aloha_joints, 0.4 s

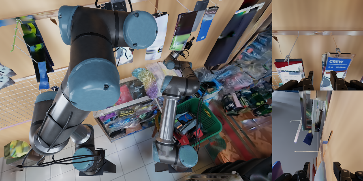R joints 78 -30 56 -89 122 126, 891 -496 384, 27 -59 76, 94 32 -10, 51. L joints 11 -89 36 -24 -33 75, 409 74 759, 80 28 -53, 33 -95 0, 38. Camera -97 7 1092, 54 -2 -84, -3 -100 1
[0.198, -1.558, 0.625, -0.419, -0.576, 1.317, 0.43, 1.370, -0.531, 0.978, -1.548, 2.123, 2.198, 0.59]

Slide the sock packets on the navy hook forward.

[0.198, -1.558, 0.625, -0.419, -0.576, 1.317, 0.44, 1.404, -0.479, 0.890, -1.591, 2.170, 2.202, 0.58]
